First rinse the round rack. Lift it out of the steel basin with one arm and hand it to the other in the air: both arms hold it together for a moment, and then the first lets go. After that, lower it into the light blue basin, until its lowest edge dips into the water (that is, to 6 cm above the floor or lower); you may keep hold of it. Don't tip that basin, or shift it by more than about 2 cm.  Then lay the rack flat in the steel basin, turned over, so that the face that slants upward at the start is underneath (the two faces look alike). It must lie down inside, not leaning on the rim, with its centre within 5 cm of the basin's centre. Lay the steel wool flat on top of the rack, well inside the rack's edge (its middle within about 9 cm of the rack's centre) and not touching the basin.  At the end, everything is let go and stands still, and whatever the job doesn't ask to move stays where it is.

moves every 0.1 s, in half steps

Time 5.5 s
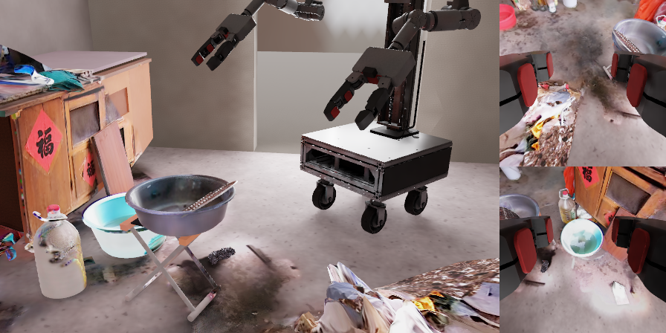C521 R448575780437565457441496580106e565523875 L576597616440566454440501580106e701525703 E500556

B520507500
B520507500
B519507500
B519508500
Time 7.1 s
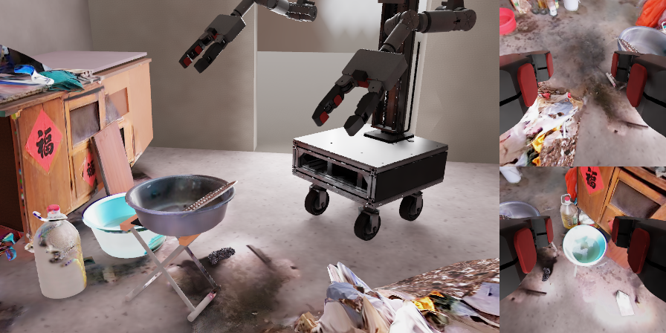C521 R437575763437565457441496580106e553523859 L565597599440566454440501580106e689525686 E500556

B520507500
B520508500
B520508500
B520508500
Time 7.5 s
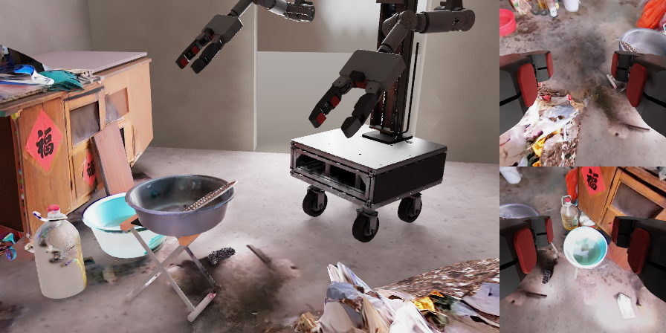C521 R434575759437565457441496580106e550523855 L562597595440566454440501580106e687525682 E500556

B520507500
B519507500
B519507500
B519507500
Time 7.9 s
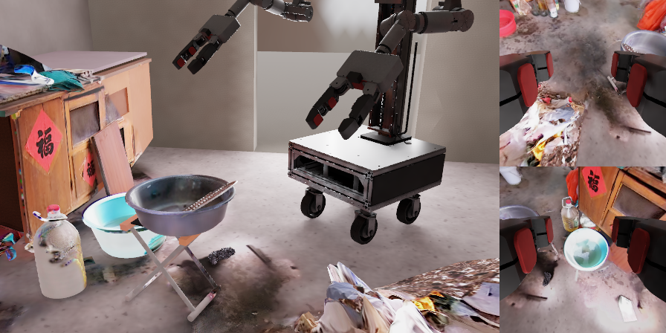C521 R431575755437565457441496580106e548523850 L559597591440566454440501580106e684525678 E500556

B520507500
B520507500
B520507500
B520507500
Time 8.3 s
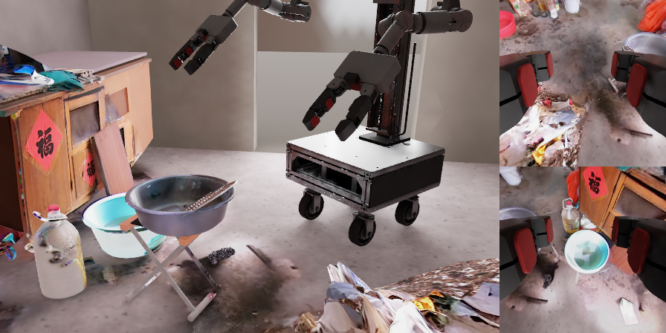C521 R428575751437565457441496580106e545523846 L556597587440566454440501580106e681525674 E500556

B520507500
B519507500
B519507500
B519507500
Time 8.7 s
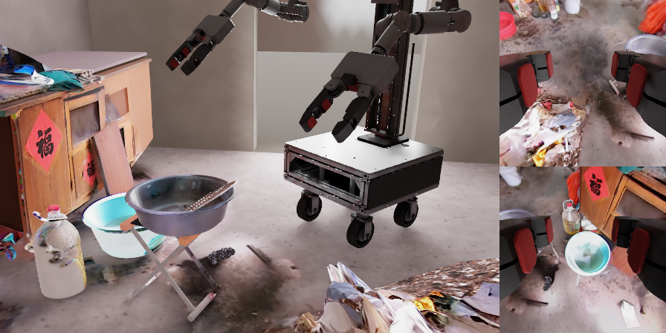C521 R425575747437565457441496580106e542523842 L553597582440566454440501580106e678525670 E500556

B520507500
B520508500
B520508500
B520508500
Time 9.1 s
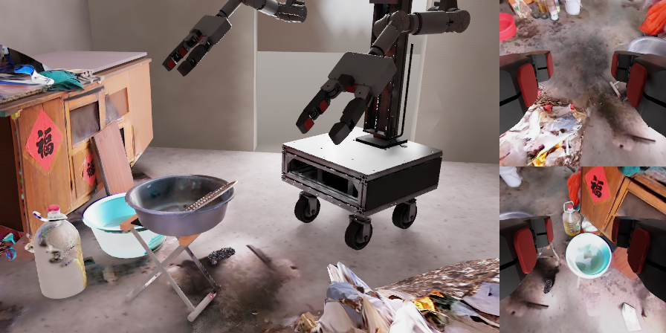C521 R422575743437565457441496580106e539523838 L550597578440566454440501580106e675525666 E500556

B520507500
B520507500
B520507500
B520507500
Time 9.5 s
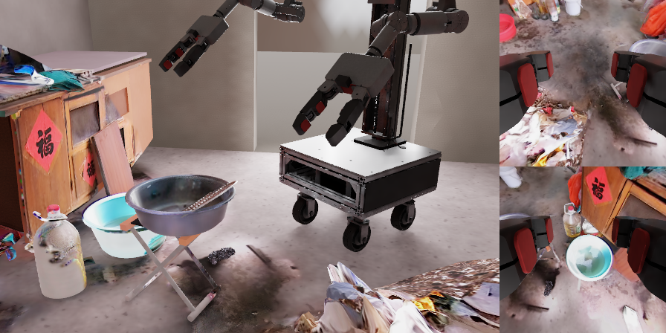C521 R420575738437565457441496580106e536523834 L547597574440566454440501580106e672525661 E500556

B519507500
B519507500
B519507500
B520507500
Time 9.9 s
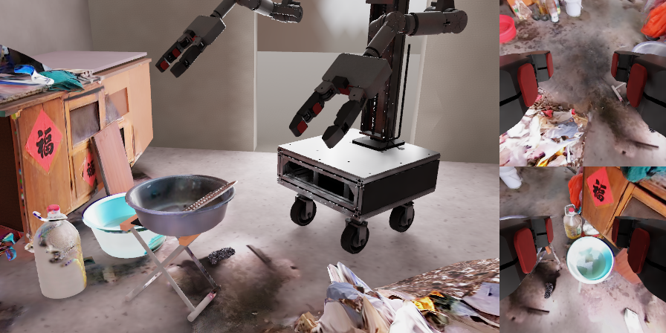C521 R417575734437565457441496580106e533523830 L545597570440566454440501580106e669525657 E500556

B520507500
B520507500
B520507500
B520508500
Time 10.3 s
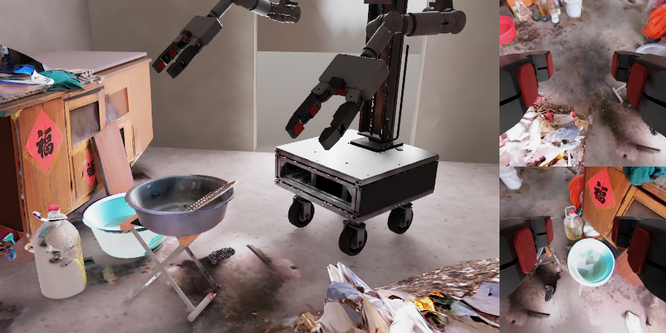C521 R414575730437565457441496580106e530523826 L542597566440566454440501580106e666525653 E500556

B520508500
B520508500
B519507500
B519507500
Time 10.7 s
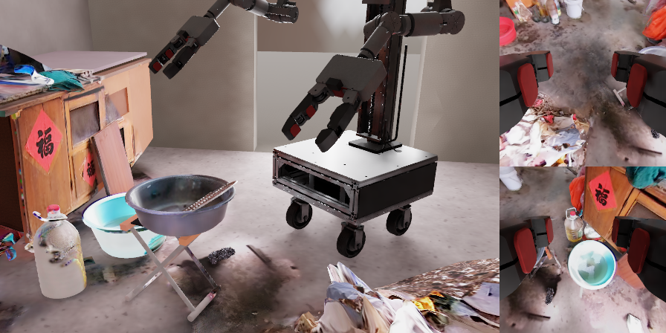C521 R411575726437565457441496580106e527523821 L539597561440566454440501580106e663525649 E500556

B519507500
B520507500
B520507500
B520507500
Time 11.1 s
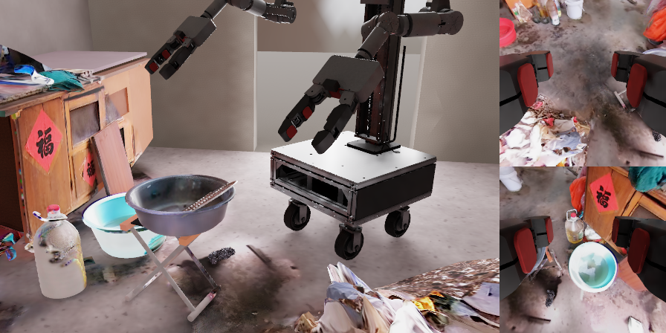C521 R408575722437565457441496580106e524523817 L536597557440566454440501580106e661525645 E500556

B520507500
B520507500
B520507500
B520507500
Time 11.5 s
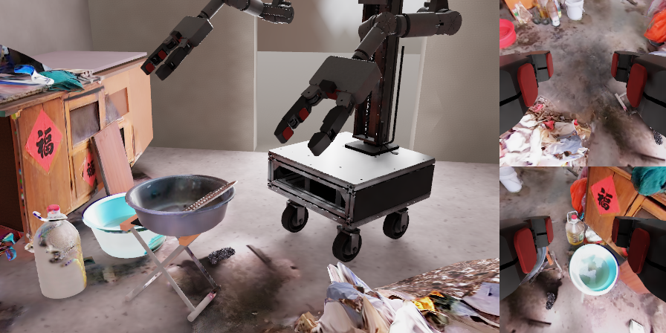C521 R405575718437565457441496580106e521523813 L533597553440566454440501580106e658525641 E500556

B519508500
B519508500
B519508500
B520507500
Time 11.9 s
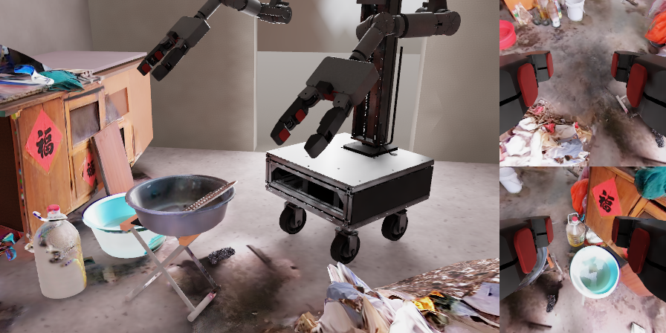C521 R402575713437565457441496580106e519523809 L530597549440566454440501580106e655525636 E500556

B520507500
B520507500
B520507500
B520507500
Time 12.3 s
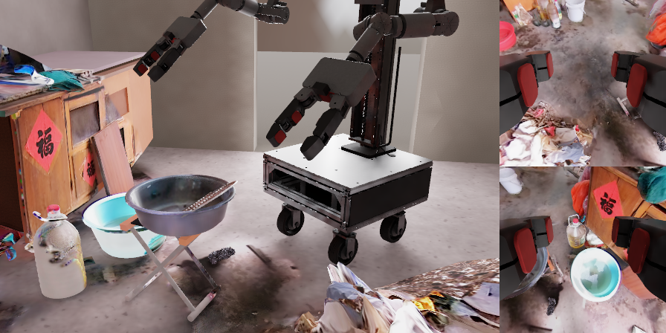C521 R399575709437565457441496580106e516523805 L527597545440566454440501580106e652525632 E500556

B519507500
B519507500
B519507500
B520507500
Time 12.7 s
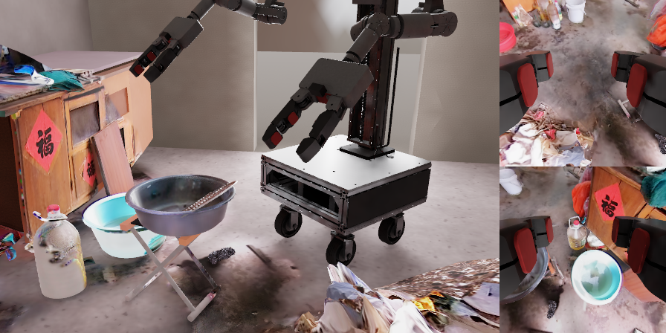C521 R396575705437565457441496580106e513523801 L524597541440566454440501580106e649525628 E500556

B520507500
B520507500
B520507500
B520507500
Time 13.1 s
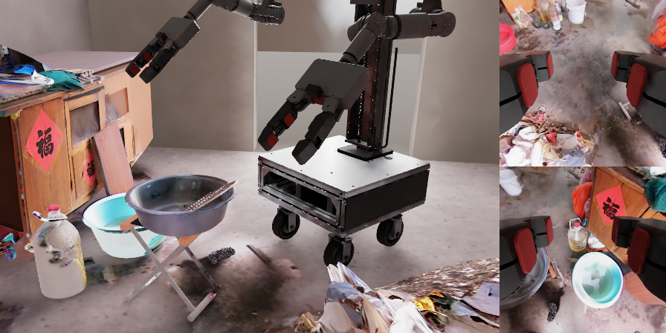C521 R393575701437565457441496580106e510523796 L521597537440566454440501580106e646525624 E500556

B520508500
B520508500
B519508500
B519507500
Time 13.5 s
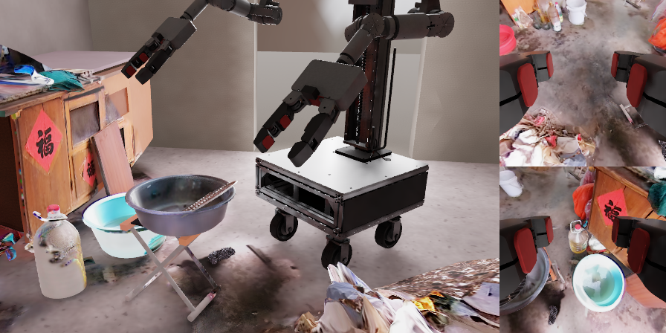C521 R391575697437565457441496580106e507523792 L519597532440566454440501580106e643525620 E500556

B519507500
B520507500
B520507500
B520507500
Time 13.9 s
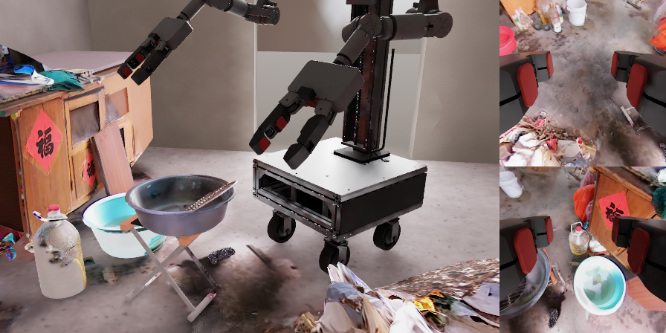C521 R388575693437565457441496580106e504523788 L516597528440566454440501580106e640525616 E500556

B520507500
B520507500
B520507500
B519507500
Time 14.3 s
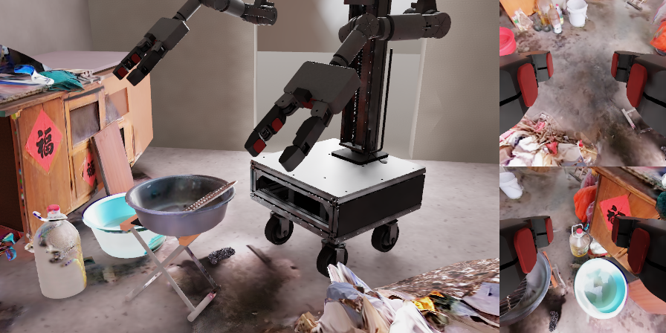C521 R385575688437565457441496580106e501523784 L513597524440566454440501580106e637525611 E500556

B519507500
B519507500
B520507500
B520508500
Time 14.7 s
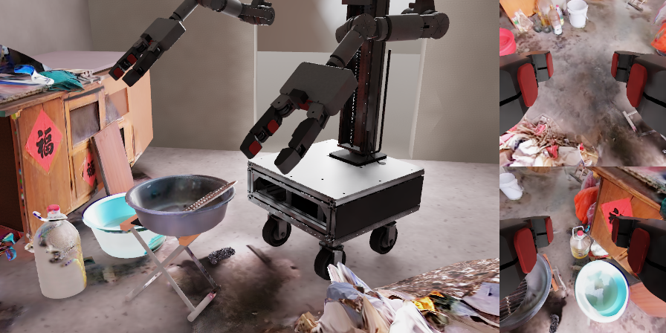C521 R382575684437565457441496580106e498523780 L510597520440566454440501580106e634525607 E500556

B520508500
B520508500
B520507500
B520507500
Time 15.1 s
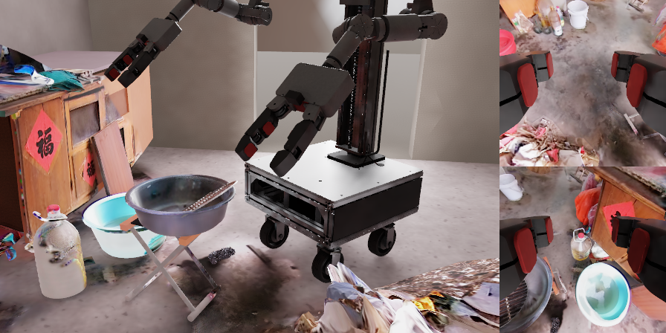C521 R379575680437565457441496580106e496523775 L507597516440566454440501580106e632525603 E500556

B519507500
B515506500
B510504500
B506502500
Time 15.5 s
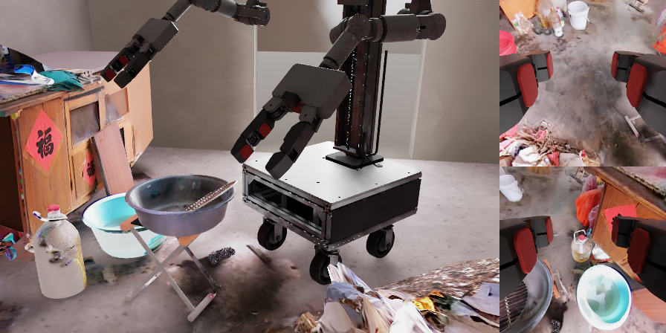C521 R377575677437565457441496580106e493523772 L505597512440566454440501580106e629525600 E500556

hold
hold
hold
R500514500e500514500 L500512500e500514500
R500528500e500528500 L500528500e500528500
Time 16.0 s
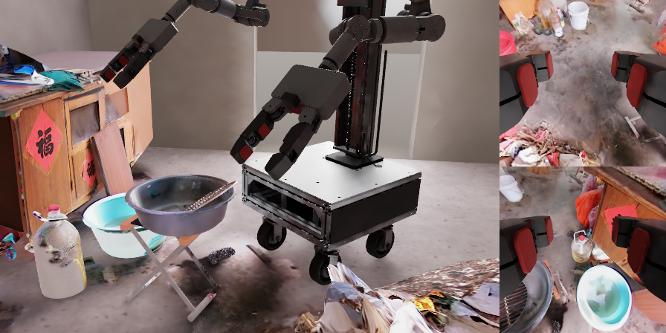C521 R376576676437565456441497580106e493525772 L504598512440566454440501580106e629526600 E500556

R500538500e500534500 L500538500e500534500
R500536500e500534500 L500536500e500534500
R500536500e500536500 L500536500e500536500
R500536500e500536500 L500536500e500536500
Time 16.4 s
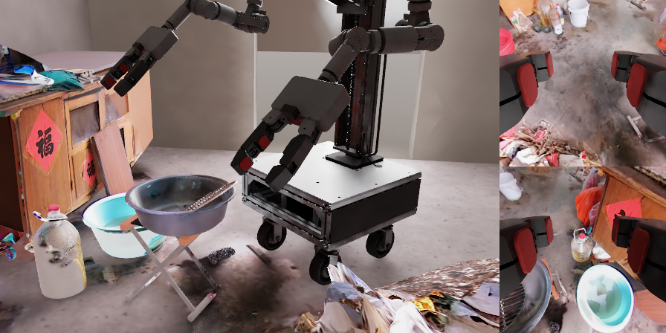C521 R376583676437565456441496580106e493531772 L505606512441566454440501580106e629533599 E500556

R500536500e500536500 L500536500e500536500
R500536500e500536500 L500536500e500536500
R500536500e500536500 L500536500e500536500
R500536500e500536500 L500536500e500536500
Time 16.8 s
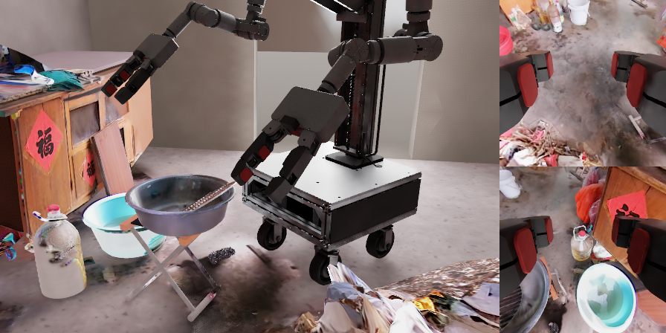C521 R376590676437565456441496580106e493538772 L505613512441566454440501580106e629540599 E500556

R500536500e500536500 L500536500e500536500
R500536500e500536500 L500536500e500536500
R500536500e500536500 L500536500e500536500
R500536500e500536500 L500536500e500536500
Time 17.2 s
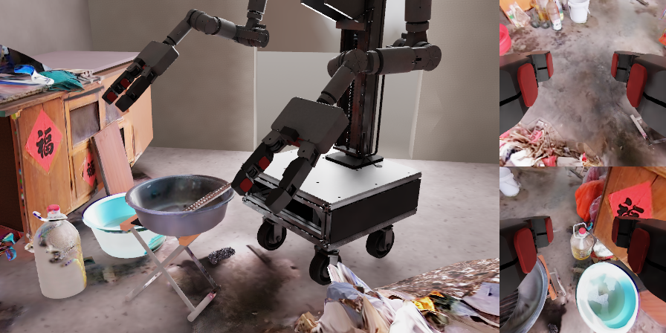C521 R376597676437565456441496580106e493545772 L505620512441566454440501580106e629547599 E500556

R500536500e500536500 L500536500e500536500
R500536500e500536500 L500536500e500536500
R500536500e500536500 L500536500e500536500
R500536500e500536500 L500536500e500536500
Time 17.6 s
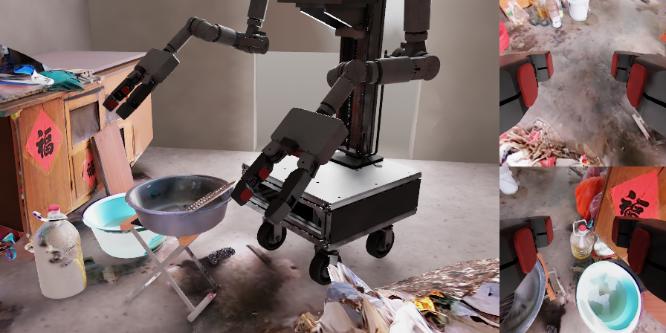C521 R376604676437565456441496580106e493552772 L505627512441566454440501580106e629554599 E500556

R500536500e500536500 L500536500e500536500
R500536500e500536500 L500536500e500536500
R500536500e500536500 L500536500e500536500
R500536500e500536500 L500536500e500536500
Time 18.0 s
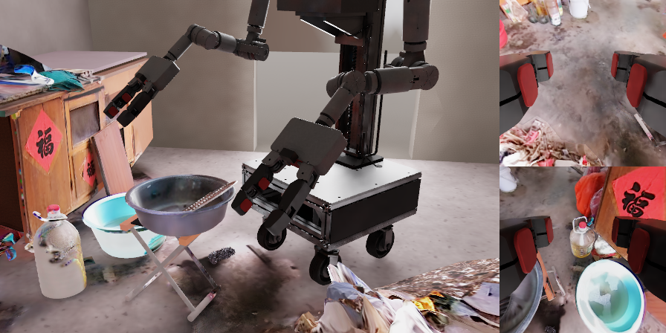C521 R376611676437565456441496580106e493559772 L505634512441566454440501580106e629561599 E500556

R500536500e500536500 L500536500e500536500
R500536500e500536500 L500536500e500536500
R500536500e500536500 L500536500e500536500
R500536500e500536500 L500536500e500536500
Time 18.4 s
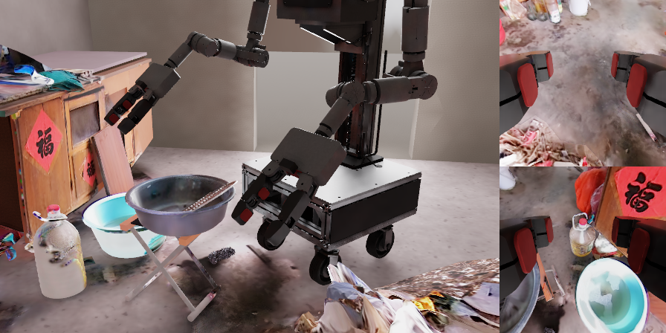C521 R376618676437565456441496580106e493566772 L505641512441566454440501580106e629568599 E500556

R500536500e500536500 L500536500e500536500
R500536500e500536500 L500536500e500536500
R500536500e500536500 L500536500e500536500
R500536500e500536500 L500536500e500536500
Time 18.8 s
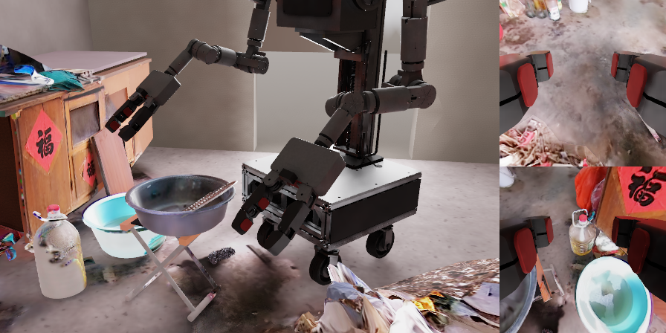C521 R376625676437565456441496580106e493573772 L505648512441566454440501580106e629575599 E500556

R500536500e500536500 L500536500e500536500
R500536500e500536500 L500536500e500536500
R500536500e500536500 L500536500e500536500
R500536500e500536500 L500536500e500536500
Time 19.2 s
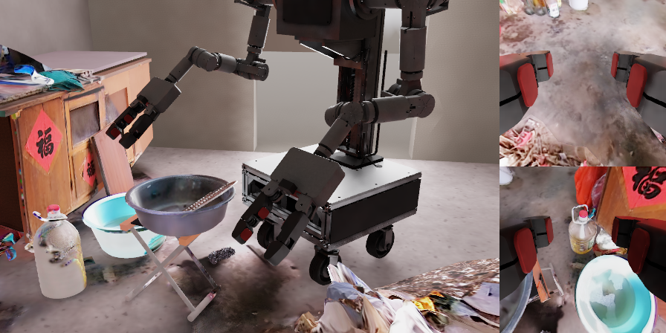C521 R376632676437565456441496580106e493580772 L505655512441566454440501580106e629582599 E500556

R500536500e500536500 L500536500e500536500
R500536500e500536500 L500536500e500536500
R500536500e500536500 L500536500e500536500
R500536500e500536500 L500536500e500536500
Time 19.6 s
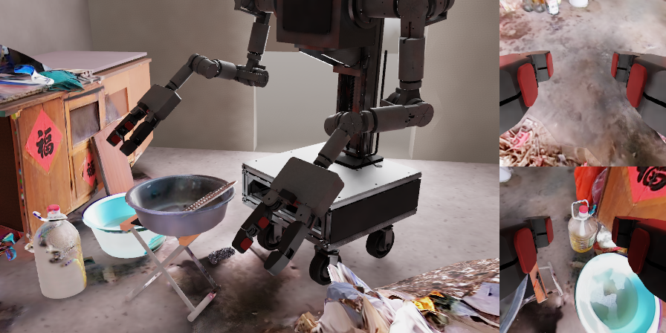C521 R376639676437565456441496580106e493587772 L505662512441566454440501580106e629589599 E500556

R500536500e500536500 L500536500e500536500
R500536500e500536500 L500536500e500536500
R500536500e500536500 L500536500e500536500
R500536500e500536500 L500536500e500536500
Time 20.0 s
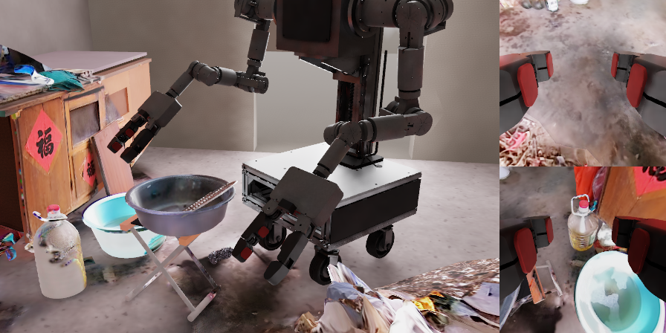C521 R376646676437565456441496580106e493594772 L505669512441566454440501580106e629596599 E500556

R500536500e500536500 L500536500e500536500
R500538500e500536500 L500536500e500536500
R500524500e500524500 L500524500e500524500
R500512500e500512500 L500512500e500512500
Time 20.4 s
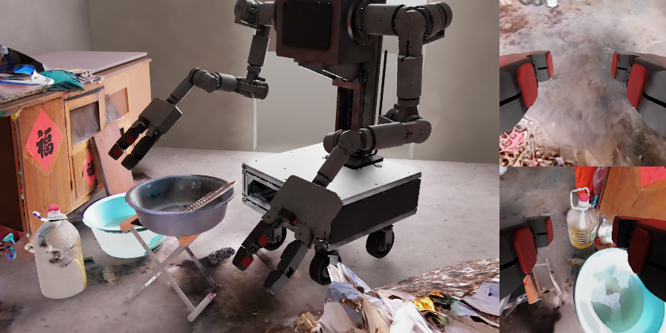C521 R376652676437565457441496580106e493600772 L505675512441566454440501580106e629601599 E500556

R500506500e500506500 L500506500e500506500
R500504500e500508500 L499506502e500508500
R500506500e498510499 L500506500e500510500
R500506500e498512499 L500506500e500512500
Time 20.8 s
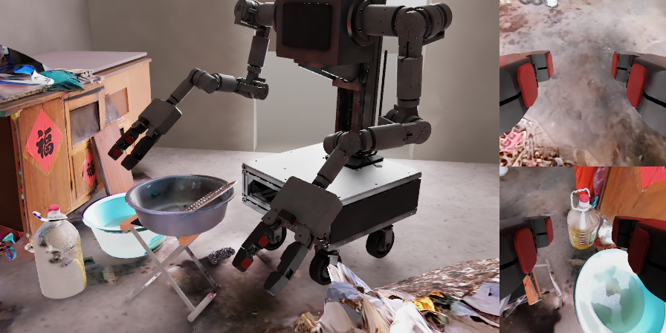C521 R376653676437565456440496580106e493600772 L505675512441566454440501580106e629602600 E500556

R500508500e498510499 L500506500e500510500
R500504500e498508499 L500506500e500508500
R500506500e498510499 L500506500e500510500
R500506500e497512500 L500506500e500512500
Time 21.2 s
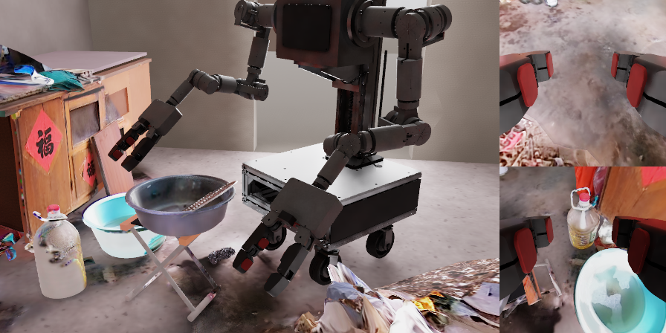C521 R376654676437565456440496580106e493601772 L505676512441566454440501580106e629603600 E500556

R500508500e498508499 L500506500e500510500
R500506500e500506500 L500506500e500506500
R500504500e500508500 L500506500e500508500
R500506500e498510499 L500506500e500510500
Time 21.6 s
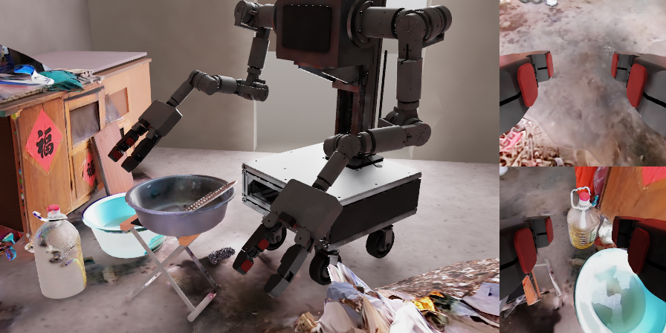C521 R376655676437565456440496580106e493602772 L505678512441566454440501580106e629604600 E500556

R500504500e497510500 Le501510498
Re500506500 Le500506500
Re500502500 Le500502500
Re500500500 Le500502500
Re500502500 Le500502500
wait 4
L500492513507500500500
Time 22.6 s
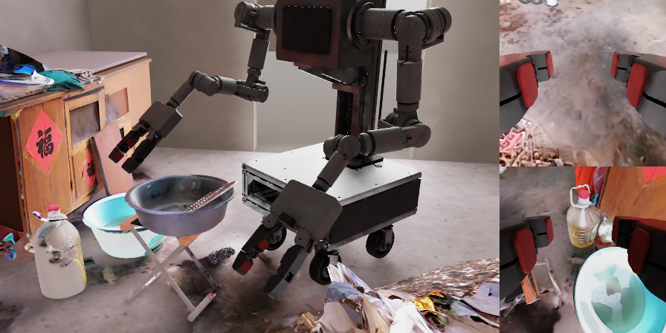C521 R376656677437565457441496580106e493603772 L505677513441567455439500580106e629605599 E500556

L498482526514502501500
L495472544523504502500
L494462555528504503500
L494454565533504502500
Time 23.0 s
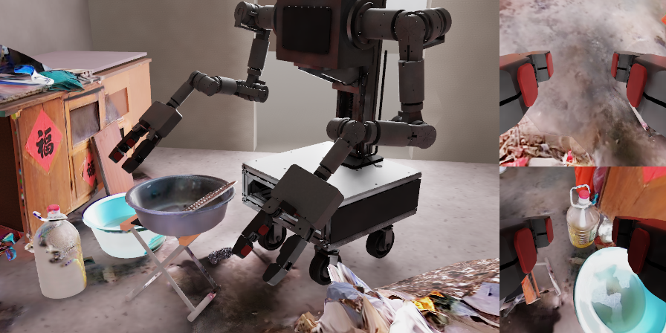C521 R376656676437565457441496580106e493603772 L504671522439572468441485579106e630603591 E500556

L494452571538504503500
L490448573539504504500
L493450572538504503500
L492446571536504505500
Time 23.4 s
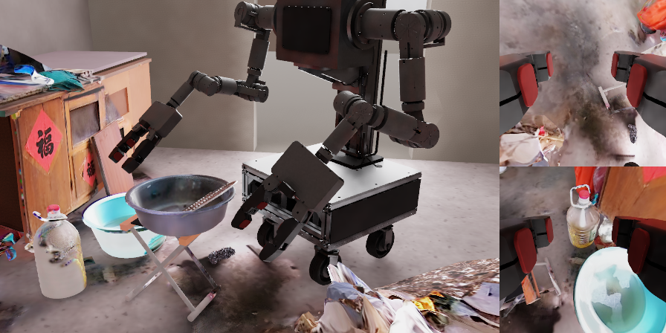C521 R376656676437565457441496580106e493603772 L503660537436576491444462574106e628600581 E500556

L492448571538504503500
L492448571538506503500
L490446573538506506500
L489448574539504504500
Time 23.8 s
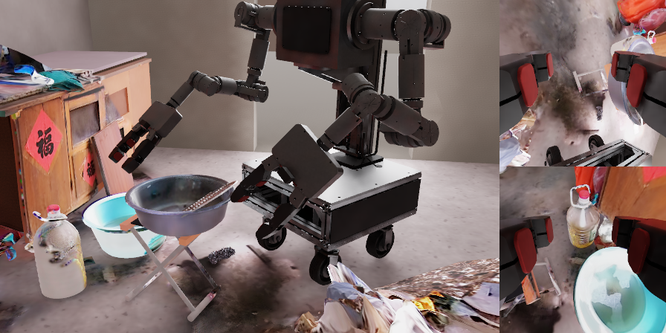C521 R376656676437565457441496580106e493603772 L501649552434574514448442562106e624597573 E500556

L486450579538504503500
L479454587538504503500e467496498
L474458591536504505500e465500506
L468462596535504504500
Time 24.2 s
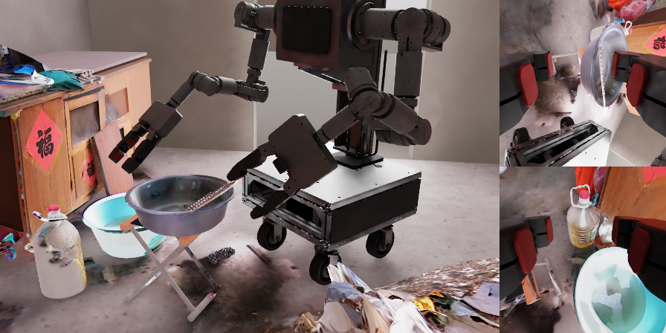C521 R376656676437565457440496580106e493603772 L497640569433566534451426546106e618595572 E500556

L463466600535504504500
L460474593530504503500
L461482588526504502500
L468488566519502502500
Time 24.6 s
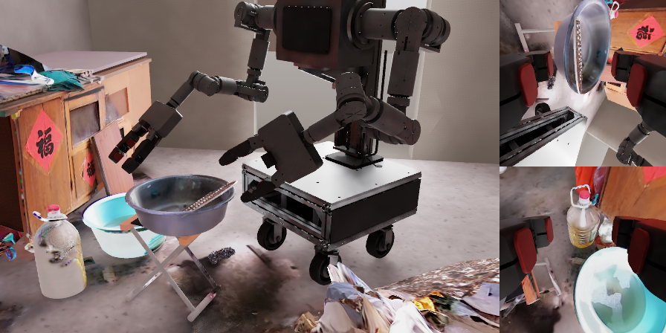C521 R376656676437565457440496580106e493603772 L490635588434557549453418531106e612596575 E500556

L476492549513500502500
L488496523506500502500
L497498508
hold
